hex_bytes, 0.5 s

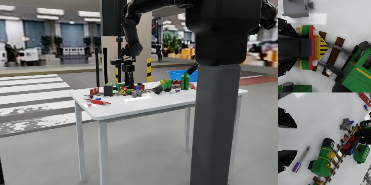R 322 179 1336, -68 72 14, 19 -1 98, 45. L -73 292 1403, 2 100 1, -54 0 84, 36. Camera 344, 0 23 97, 100 0 0

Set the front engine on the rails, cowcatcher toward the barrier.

8008008008008008008998008028047FA7E87FA7BD
